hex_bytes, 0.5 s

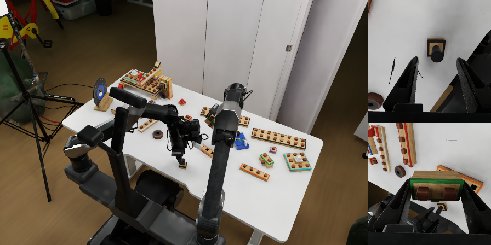R 131 893 937, -38 85 38, 71 53 -46, 63. L -11 976 800, 17 99 -4, -16 -1 -99, 57. Camera 1042, 0 69 72, 100 0 0

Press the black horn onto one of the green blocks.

7F281C81888280286CC497EF8068457E97F1818642
